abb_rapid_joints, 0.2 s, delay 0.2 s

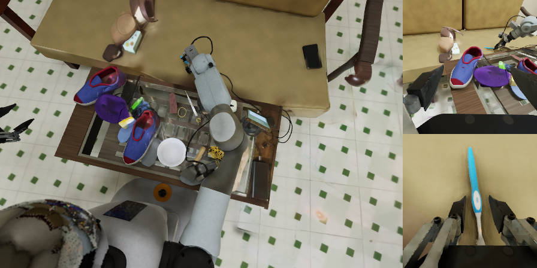R joints -150 -85 90 36 89 -30 -18, 793 13 20, 48 34 -81, 72 -68 14, 33. L joints 123 -55 -121 -120 -67 35 55, 294 456 330, 89 -36 -29, -36 -93 4, 92. Camera 201 -183 945, 24 5 -97, 23 -97 0
T_ROB_R: MoveAbsJ [-150.2,-85.1,90.0,35.8,89.5,-30.2,-18.3], vmax, fine, tool0;
T_ROB_R: g_MoveTo 33.2;
T_ROB_L: MoveAbsJ [123.2,-55.2,-120.6,-120.3,-67.3,35.0,54.7], vmax, fine, tool0;
T_ROB_L: g_MoveTo 92.2;

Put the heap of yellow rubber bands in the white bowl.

T_ROB_R: MoveAbsJ [-141.1,-79.9,90.2,46.0,89.7,-36.5,-20.1], vmax, fine, tool0;
T_ROB_R: g_MoveTo 34.5;
